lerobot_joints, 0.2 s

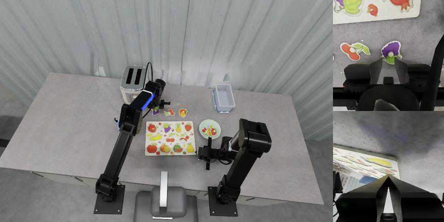R joints -12 113 22 14 -49 -98, 233 -169 40, 27 72 -64, -95 11 -28, 0. L joints -20 157 138 -62 -2 -17, 510 72 46, 11 -2 -99, 5 100 -1, 24. Camera -104 19 1037, 52 -1 -86, 2 -100 2
{"right_j1.pos": -11.6, "right_j2.pos": 112.8, "right_j3.pos": 21.6, "right_j4.pos": 13.9, "right_j5.pos": -49.4, "right_j6.pos": -98.2, "right_grip.pos": 0, "left_j1.pos": -20.2, "left_j2.pos": 156.8, "left_j3.pos": 138.2, "left_j4.pos": -62.5, "left_j5.pos": -2.0, "left_j6.pos": -17.2, "left_grip.pos": 26}

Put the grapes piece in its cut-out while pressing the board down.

{"right_j1.pos": -11.7, "right_j2.pos": 113.4, "right_j3.pos": 21.7, "right_j4.pos": 13.2, "right_j5.pos": -50.6, "right_j6.pos": -98.3, "right_grip.pos": 0, "left_j1.pos": -20.1, "left_j2.pos": 157.4, "left_j3.pos": 138.0, "left_j4.pos": -62.7, "left_j5.pos": -2.1, "left_j6.pos": -16.9, "left_grip.pos": 26}
